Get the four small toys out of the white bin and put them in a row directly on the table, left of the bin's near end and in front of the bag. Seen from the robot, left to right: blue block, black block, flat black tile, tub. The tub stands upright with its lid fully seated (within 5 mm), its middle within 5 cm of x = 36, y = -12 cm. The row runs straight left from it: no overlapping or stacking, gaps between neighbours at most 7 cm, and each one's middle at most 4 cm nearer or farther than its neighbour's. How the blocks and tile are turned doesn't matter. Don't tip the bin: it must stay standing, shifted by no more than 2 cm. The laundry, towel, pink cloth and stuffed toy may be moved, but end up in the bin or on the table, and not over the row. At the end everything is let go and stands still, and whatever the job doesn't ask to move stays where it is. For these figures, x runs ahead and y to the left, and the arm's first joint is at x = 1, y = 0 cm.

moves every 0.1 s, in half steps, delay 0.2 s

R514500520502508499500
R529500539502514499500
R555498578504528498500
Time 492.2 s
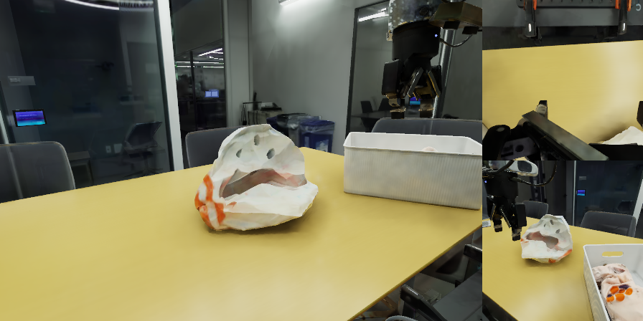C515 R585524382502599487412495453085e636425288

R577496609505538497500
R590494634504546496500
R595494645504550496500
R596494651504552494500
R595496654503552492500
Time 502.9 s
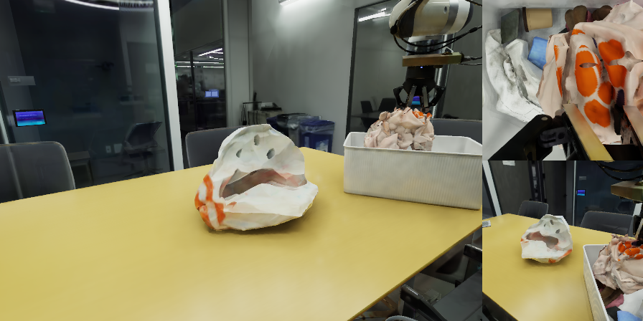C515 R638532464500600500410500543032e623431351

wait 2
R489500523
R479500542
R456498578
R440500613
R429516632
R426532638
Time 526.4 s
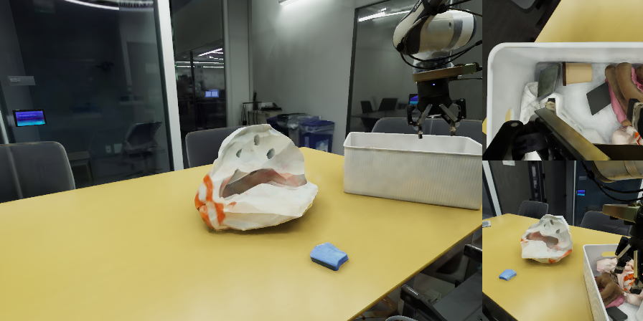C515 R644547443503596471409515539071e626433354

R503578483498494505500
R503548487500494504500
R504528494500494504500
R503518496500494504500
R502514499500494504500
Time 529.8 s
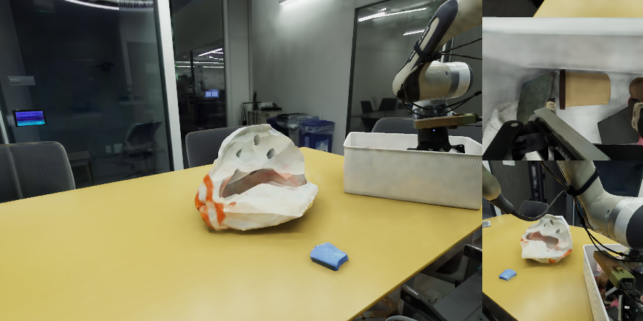C515 R645577438503595469408514536071e627441365

R501522484
R500514487
R499506489
R500502491
R500500491
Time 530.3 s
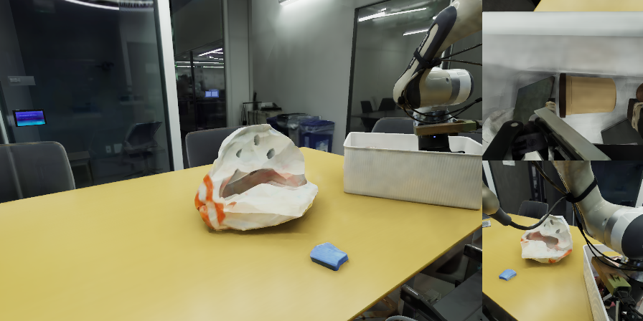C515 R645581436503595469408514536071e627442366

R498498492
R499496494
R500494496
R499492498
R499494498
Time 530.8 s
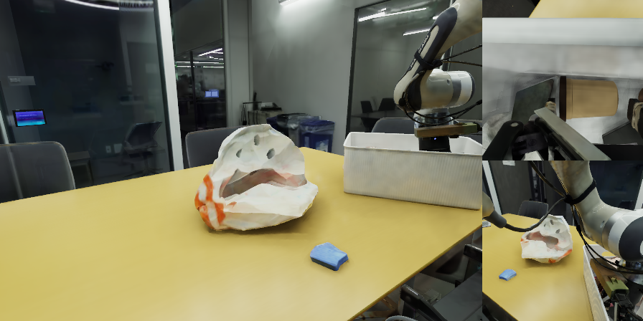C515 R645582435503595469408514536071e627442366

hold
hold
hold
hold
hold
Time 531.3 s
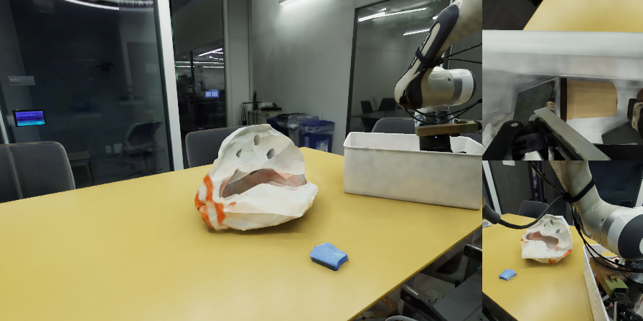C515 R645581435502595470408514536071e627441365

R501502502500500500460
R501500502500500500460
R501500502500500500460
R501500502500500500460
R501500502500500500460
R501500502500500500460
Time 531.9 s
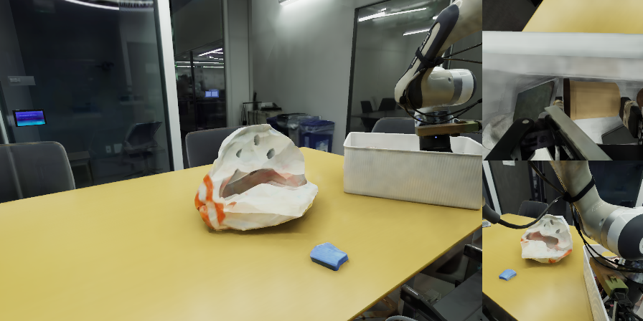C515 R645581435502595470408514536057e627441365

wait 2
R500476504
R500454509
R501414515
R500380518
R499348521
R498328523
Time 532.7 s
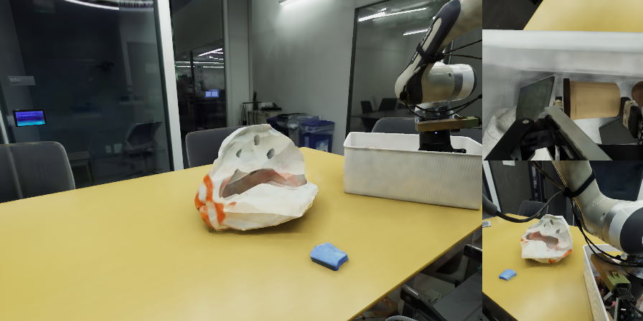C515 R645576437502596471408513537057e627439363

R494320519
R489320514495498498490
R460348482494492496490
R434376453494488496490
R407426417495482494490
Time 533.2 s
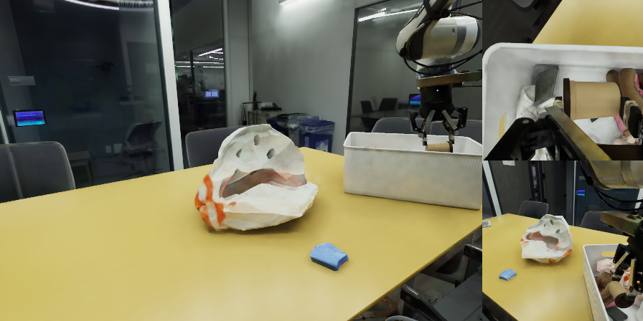C515 R643546441501596472408511537057e626432352

R392466391495480494490
R387492369496480493490
R390504361497480490490
R397520366502480490490
R401532373504480489490
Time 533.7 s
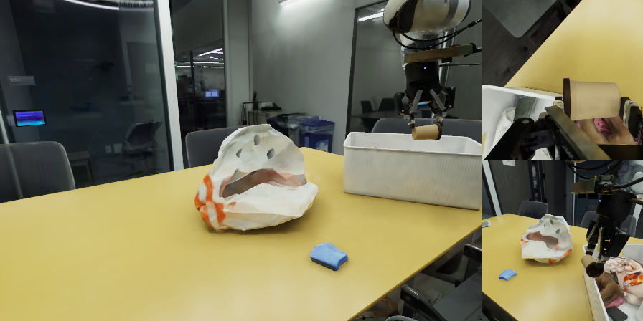C515 R623535428502595469404510524057e623426339

R417566387504480491490
R429594403506478490490
R453626428504480491490
R470644448504480491490
R486644467503482492490
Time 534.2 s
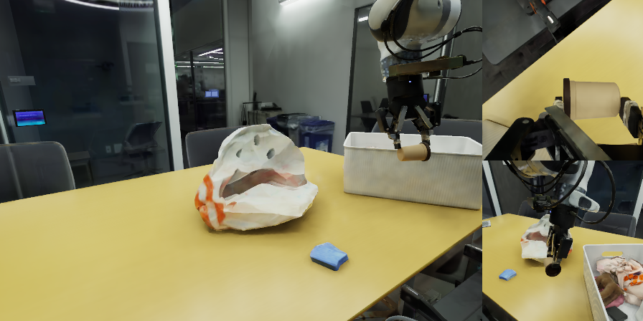C515 R603545407507595470401510509057e620422327

R491638482503484492490
R494616492501486493490
R495596498501488493490
R497576504502492495490
R498562505502494495490
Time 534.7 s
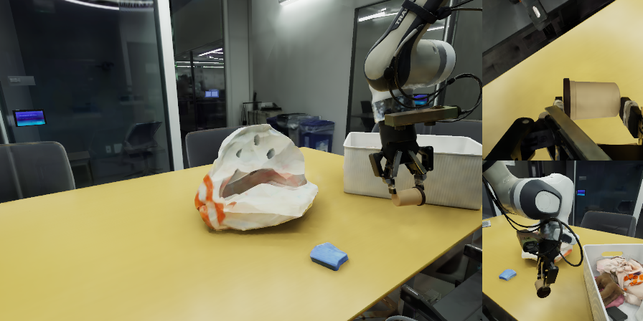C515 R599570400511595472401511499057e617425336

R499554507502496495490
R501548506502498495490
R501534506502498495490
R502522508502498495490
R503510510502498495490
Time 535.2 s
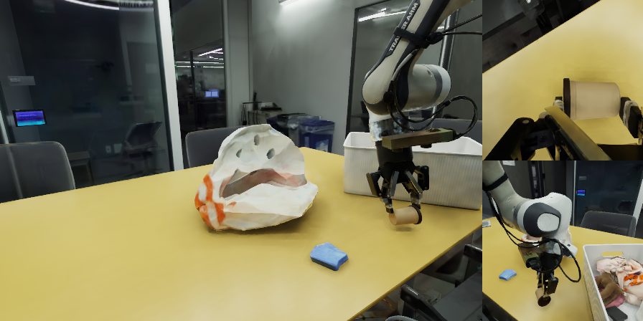C515 R599581400512595472401511497057e615428344

R503504510504498494490
R501502511504498494490
R503502510504498494490
R500502509
R498502505
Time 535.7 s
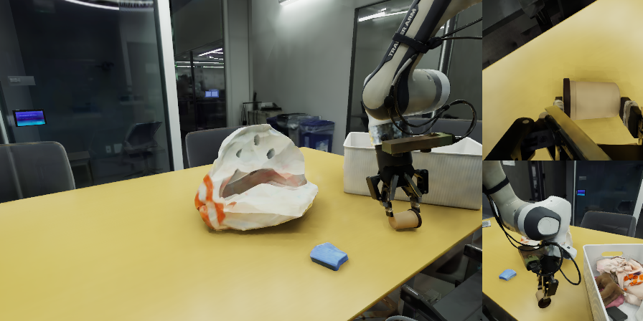C515 R599582400512595473401512496057e614429346

R497502504
R497502504
hold
hold
hold
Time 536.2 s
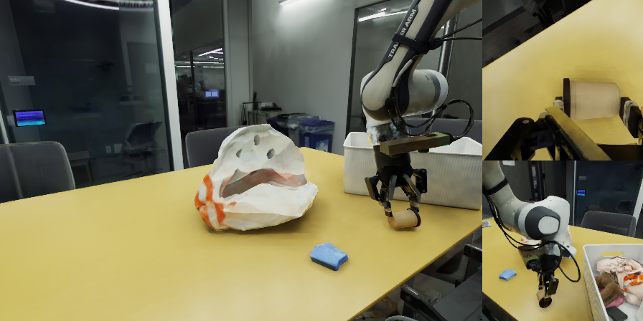C515 R599583401514595474401514496057e614429346

hold
hold
hold
R502500499498500501529
R502500499498502501529
R502498499498500501529
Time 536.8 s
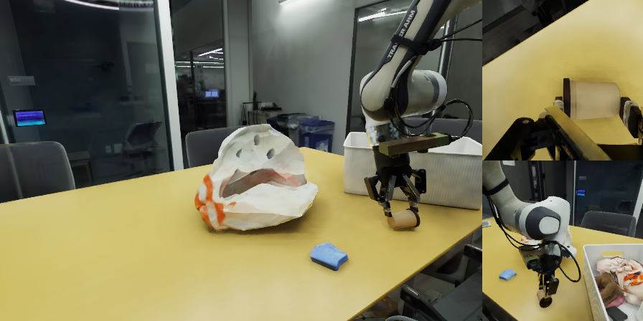C515 R599583401514595474401514496057e614429347

R502498499498500501521
R505486497496508502512
R506474495497514504500
R505474493492540511500
R504474491488564517500
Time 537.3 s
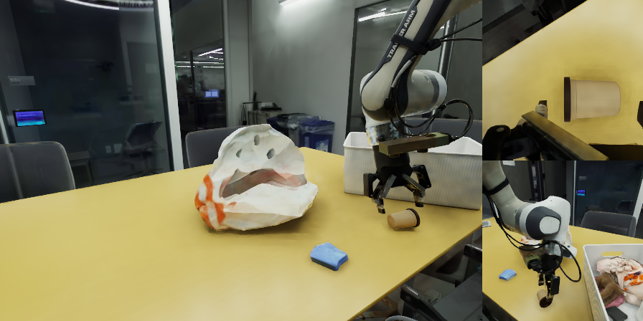C515 R599583401514595474401514497086e614429347

R504476491485582523500
R505480493486590525500
R504482491484594526500
R502484490485594528500
R499486489485594528500
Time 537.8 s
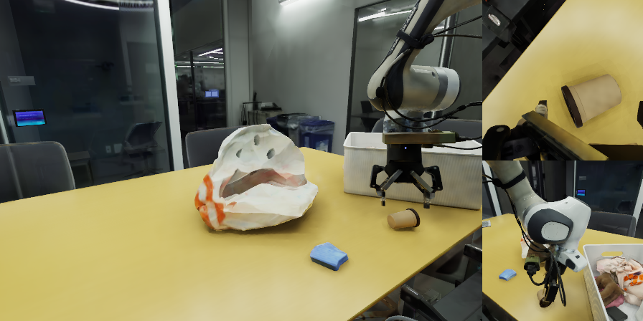C515 R600581401490594466408504538086e618429347

R500490487484594526500
R498490483484596526500
R498490483482596527500
R496490484484590526500
R497488486486584525500
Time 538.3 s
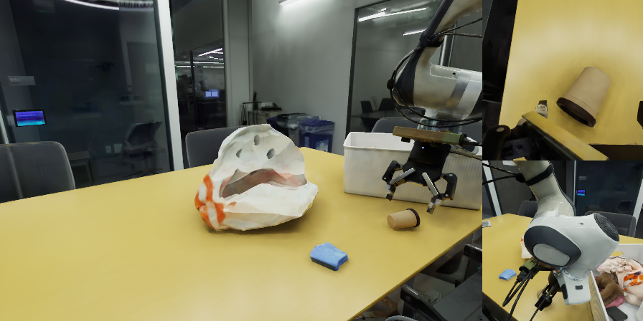C515 R601580402456586475446496584086e623429347

R496490487488570520500
R496492487490558516500
R484504486494538510500
R473516487496522506500
R469526487499512503500
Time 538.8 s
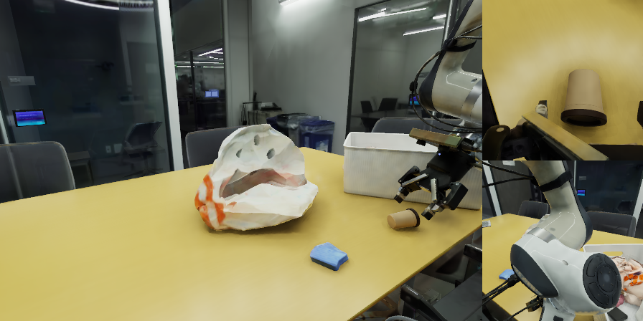C515 R601581402438578494489499599086e626429347

R465536488
R477532489
R488526490
R497516495
R502510499
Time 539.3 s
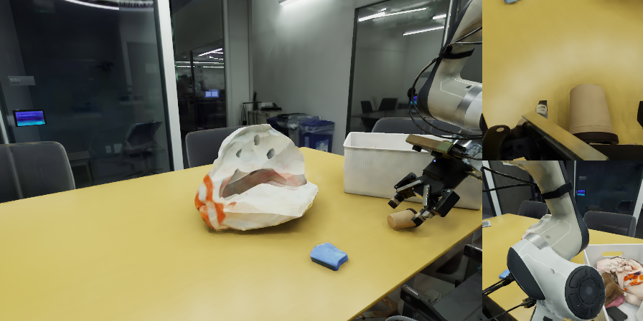C515 R596584400435576496496501600086e625430350

R503506501
R503506501
R502506499
R502506495
R501504493
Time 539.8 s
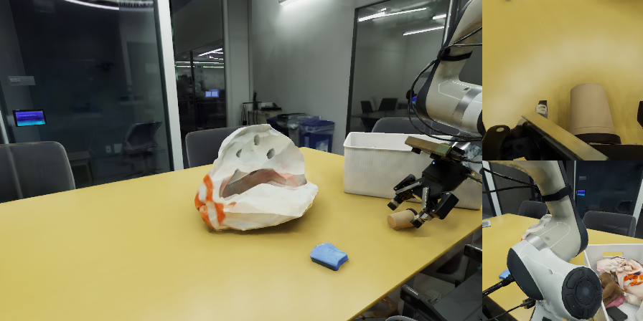C515 R596585401435576497497500600086e625431351

R501502493
R500500496
hold
hold
hold
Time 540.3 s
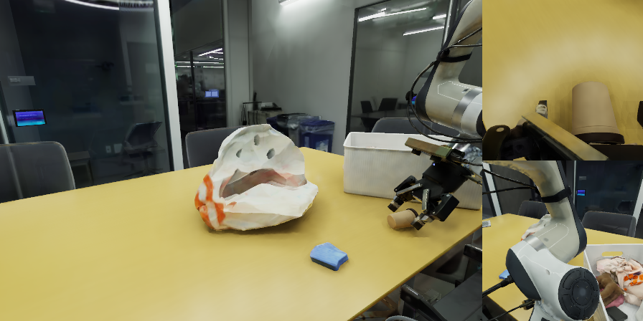C515 R596586400436577498497500600086e625431351

R500498500500500500460
R500496500500500500460
R500496500500500500460
R500496500500500500460
R500496500500500500460
R500496500500500500460
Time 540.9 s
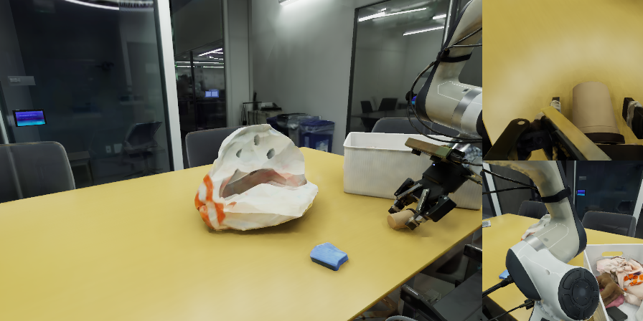C515 R596586400436577498497500600058e625431351

R500496500500500500460
R500496500500500500460
R500496500500500500460
R500496500
hold
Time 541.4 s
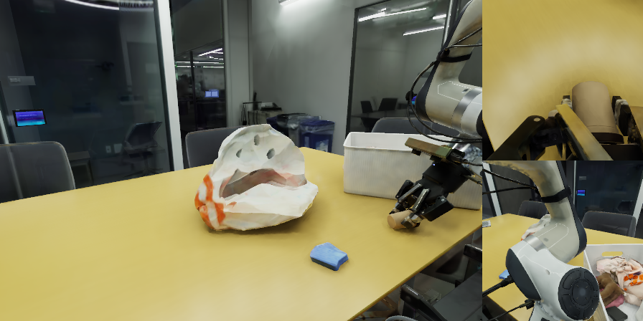C515 R596586400436577498497500600042e625431351

hold
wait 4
R502490499498498492490
R504478500496498482490
R514472502491494460490
R517466503486492440490
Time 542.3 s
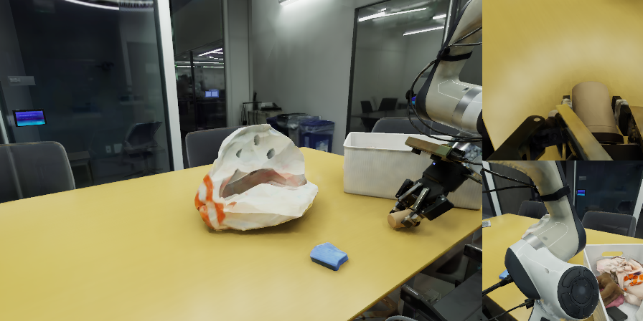C515 R596586400437578498496500600042e624430349

R518462504486490427490
R516460505485492420490
R521468505486492418490
R531476504485492416490
R541488506496494412490
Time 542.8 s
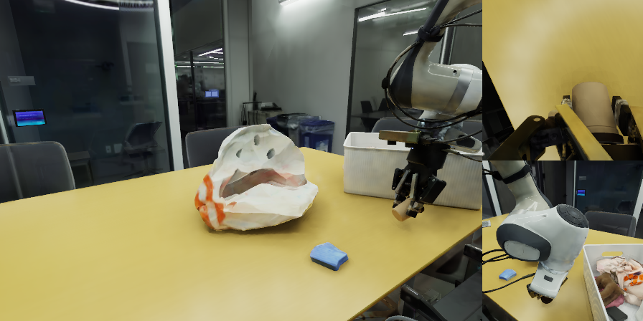C515 R599580401472595486491512599042e620426340

R544496512507496411490
R543504514518496411490
R542510517522494411490
R539516521524494414490
R538522526524494419490
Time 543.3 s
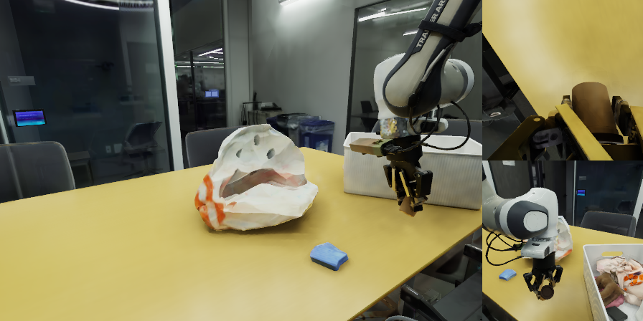C515 R604578400523597489492513599042e615425337

R532524529521496431490
R529526530517496440490
R526530529510498457490
R526534529505498470490
R523536529501500479490
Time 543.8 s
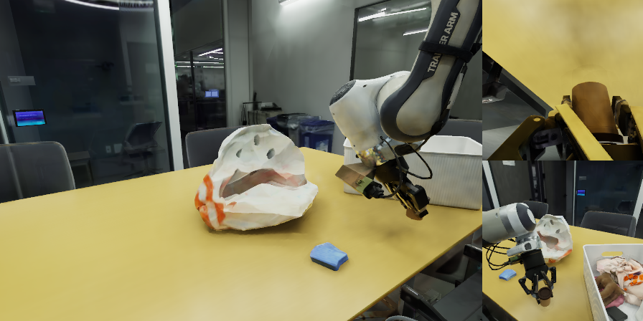C515 R607580400561579505491500600042e606429342

R524538526499500485490
R520528521498500487490
R516520519497500490490e467524523
R513512518497498490490e472518516
R511508517498498492490
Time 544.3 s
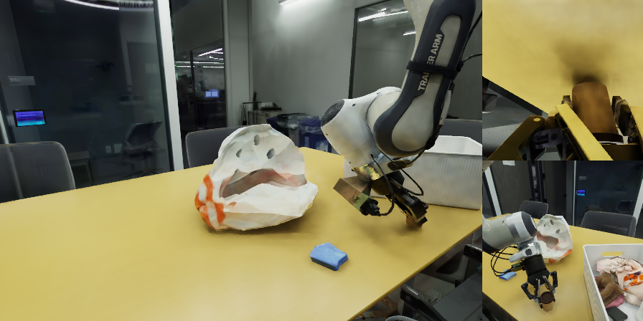C515 R609585402567574506492499600042e601433348

R507510514497500495490
R509510513497500495490
R510510511497500495490
R508508507
R504504503
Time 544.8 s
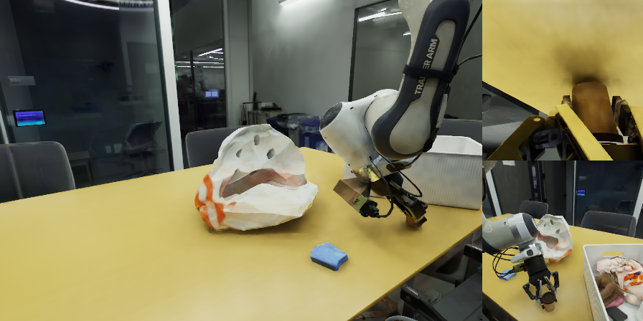C515 R609585403568573507491498600042e599434349

hold
hold
hold
hold
hold
hold
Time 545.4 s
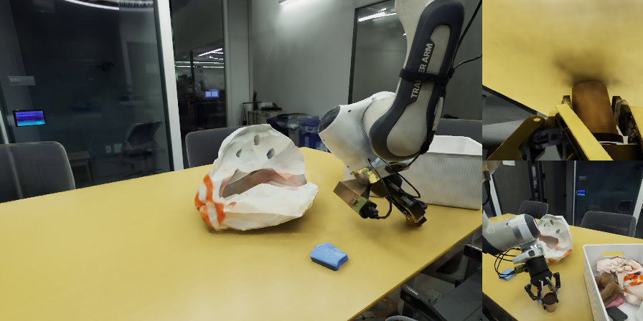C515 R610586404569572507491499600042e597435350

hold
hold
hold
hold
R501502497498502501525
R501502497498502501525
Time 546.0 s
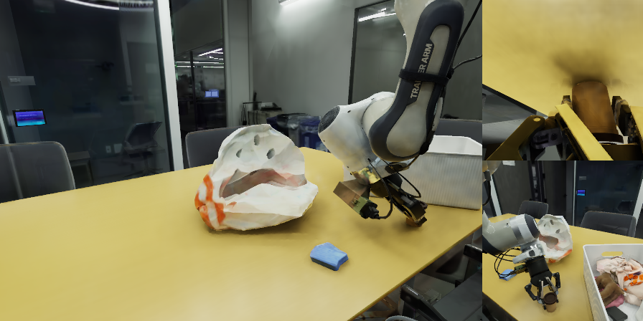C515 R610586404569572507491500600042e597435350

R501502497498502501525
R500500500500502500517
R479476502501500502508
R459454503
R443410502496496506500e524456432
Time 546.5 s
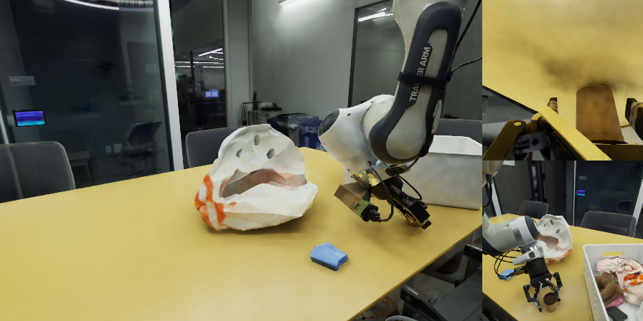C515 R610587403570571506491501600067e597435350

R434370502493494508500e546440408
R461334511482486518500
R494314519474478529500
R532308529466474535500
R555310530463474539500
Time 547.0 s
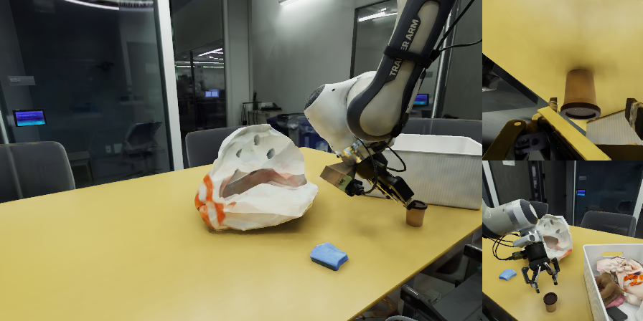C515 R600573406566575503487507599067e601430342

R578334544459472543500
R588358559457468544500
R602402579457468544500
R610438595457468539500
R616468607458470537500
